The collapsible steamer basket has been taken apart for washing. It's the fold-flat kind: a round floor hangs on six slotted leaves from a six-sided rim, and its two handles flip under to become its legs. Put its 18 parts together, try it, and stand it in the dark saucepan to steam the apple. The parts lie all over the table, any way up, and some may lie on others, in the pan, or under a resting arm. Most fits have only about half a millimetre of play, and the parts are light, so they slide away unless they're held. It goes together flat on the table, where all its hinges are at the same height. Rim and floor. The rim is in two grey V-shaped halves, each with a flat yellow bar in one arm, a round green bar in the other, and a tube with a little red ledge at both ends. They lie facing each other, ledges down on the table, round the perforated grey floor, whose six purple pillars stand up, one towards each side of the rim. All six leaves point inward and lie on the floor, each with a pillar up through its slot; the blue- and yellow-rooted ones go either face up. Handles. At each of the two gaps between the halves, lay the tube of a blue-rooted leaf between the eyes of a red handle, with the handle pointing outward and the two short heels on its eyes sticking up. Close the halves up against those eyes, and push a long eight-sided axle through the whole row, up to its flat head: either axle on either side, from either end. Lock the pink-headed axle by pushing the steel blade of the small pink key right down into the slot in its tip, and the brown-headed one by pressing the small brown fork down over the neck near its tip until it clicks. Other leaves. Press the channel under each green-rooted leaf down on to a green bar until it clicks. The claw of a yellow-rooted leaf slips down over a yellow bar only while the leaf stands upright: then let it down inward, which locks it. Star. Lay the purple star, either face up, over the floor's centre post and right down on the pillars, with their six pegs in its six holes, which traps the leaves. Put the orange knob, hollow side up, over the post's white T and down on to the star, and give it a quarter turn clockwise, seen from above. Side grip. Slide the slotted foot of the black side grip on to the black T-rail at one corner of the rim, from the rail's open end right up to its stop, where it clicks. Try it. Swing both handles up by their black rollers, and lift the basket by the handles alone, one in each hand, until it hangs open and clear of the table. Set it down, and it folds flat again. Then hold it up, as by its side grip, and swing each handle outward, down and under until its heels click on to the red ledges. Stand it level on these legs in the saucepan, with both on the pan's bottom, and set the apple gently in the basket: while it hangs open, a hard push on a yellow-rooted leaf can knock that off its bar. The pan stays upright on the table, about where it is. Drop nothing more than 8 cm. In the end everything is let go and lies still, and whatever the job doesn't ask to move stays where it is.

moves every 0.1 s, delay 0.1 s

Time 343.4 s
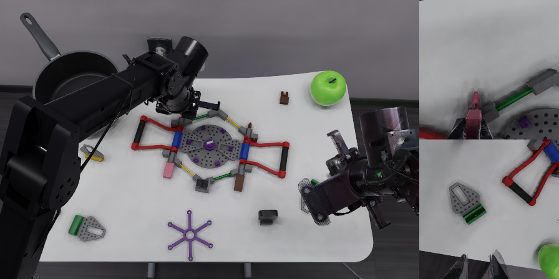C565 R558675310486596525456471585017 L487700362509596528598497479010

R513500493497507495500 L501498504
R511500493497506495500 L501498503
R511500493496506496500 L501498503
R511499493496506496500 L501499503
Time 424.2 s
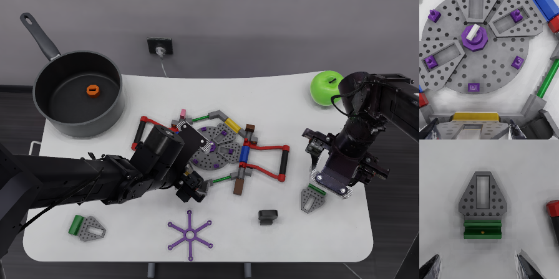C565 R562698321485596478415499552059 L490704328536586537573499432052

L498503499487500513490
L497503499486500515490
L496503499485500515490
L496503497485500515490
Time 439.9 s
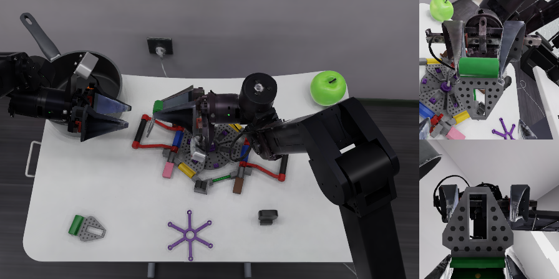C565 R475667343400496495506441420040 L463668340598520494508441420065

L502498502500499497500
L501499502500499497500
L501498502500499497500
L501497502500499497500
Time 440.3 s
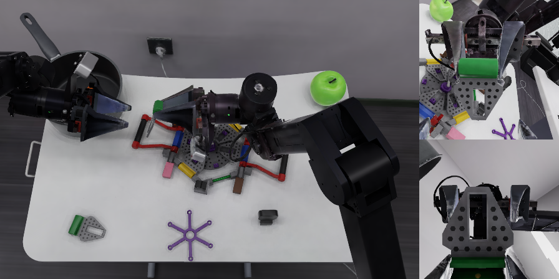C565 R475667343400496495506441420040 L463668340598520494508440420065

L501497502500499497500
L511499503501499496500
L518500503501499495500
L521499504501500494500
L516497505500499494500
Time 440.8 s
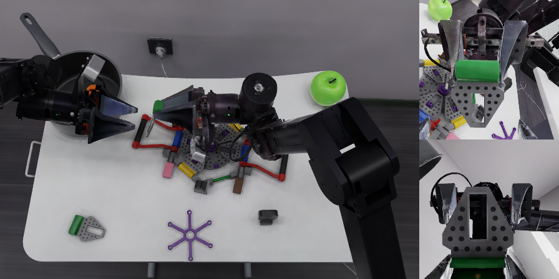C565 R475667343400496495506441420040 L468669339598519494507440420065

L512497503500499495500
L511496503501500496500
L510496502501500496500
L509496501501500497500
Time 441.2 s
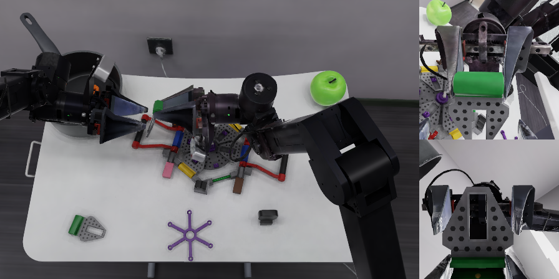C565 R475667343400496495506441420040 L472670340598518495507440421065

L509496502501501497500
L509497502501501497500
L507498501
L504497501
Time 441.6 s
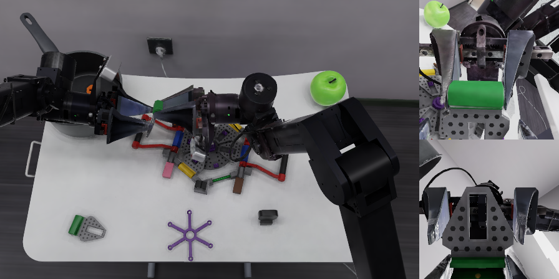C565 R475667343400496495506441420040 L475670340598517495507440421065

L502496501
L502497501
L502498500
L501497500501501498460
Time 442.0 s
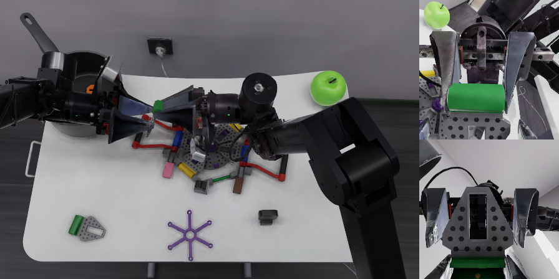C565 R475667343400496495506441420040 L475670340598517496507440421065

L501497500501501498460
L501498501501501498460
L501498501502500498460
L501498501501500498460
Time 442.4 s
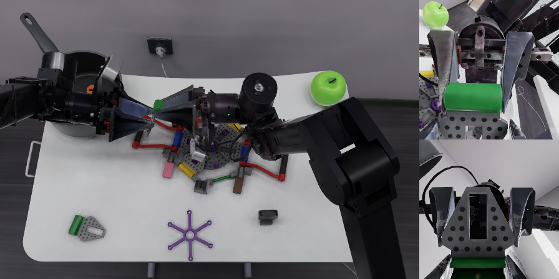C565 R475667343400496496506441419040 L475670340599516495506439421052

L501498502501501498460
L501498502
hold
hold
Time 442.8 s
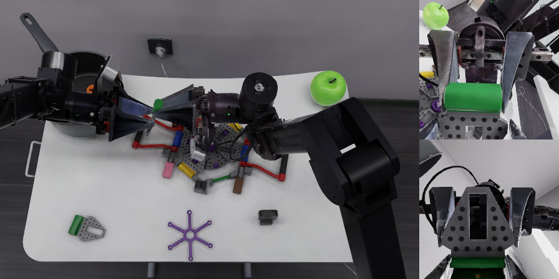C565 R475666343400496496506442419040 L475669340598517495506440420052

hold
hold
hold
hold
hold
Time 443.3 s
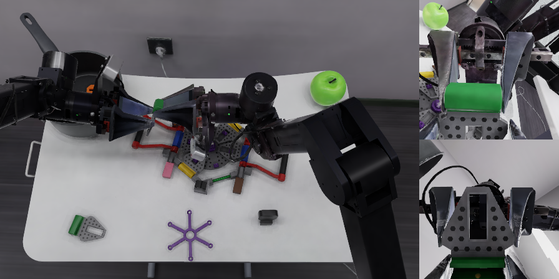C565 R475667343400496496505441419040 L475669340599516495506440421052

hold
hold
R500500499500500501514
R500500499500500500509
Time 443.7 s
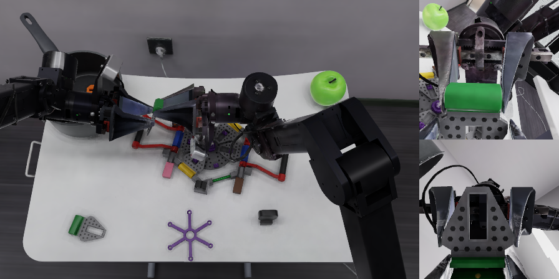C565 R475666344400496497505442419040 L475669340599515495505440420052

R500500499500499500507
R501503501 L500502499
R501502502 L500502499
R501502502 L499502500
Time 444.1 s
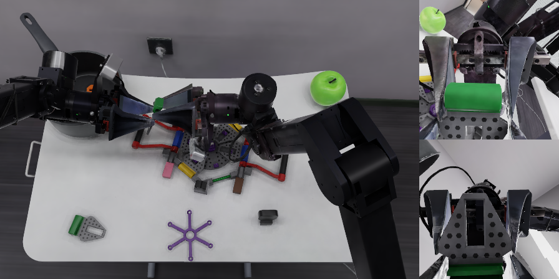C565 R475666343400495495507442419048 L475669340599514494504440420052

R507503503 L499502500
R512503503 L499502500
R512503501 L499502500
R511501501 L499502500
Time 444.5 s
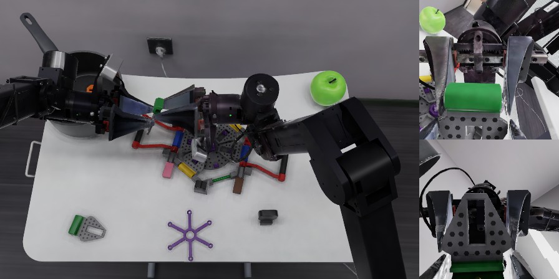C565 R477667343400496495507442419048 L475669340599514494504441420052

R509499501 L499502500
R509499501 L499502500
R510498502 L500502500
R509498502 L499502500
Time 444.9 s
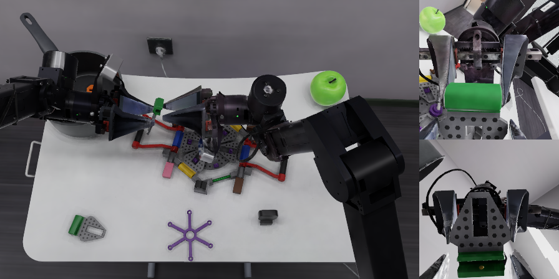C565 R480668343400496495507441419048 L475669340599514494504441420052

R506498501 L499502500
R503498501 L500502500
R502497501 L500502500
R502497501 L499502500
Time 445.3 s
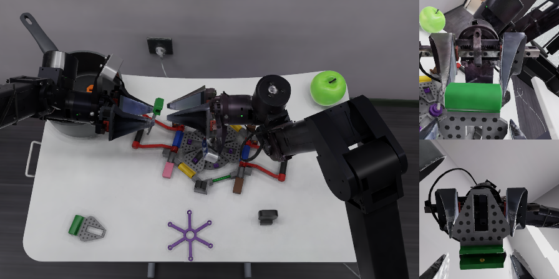C565 R481668343400496494507442419048 L475669340599514494504441420052

R502498501 L499502500
R501498501 L499502500
R502498501 L499502500
R502498501 L500502500
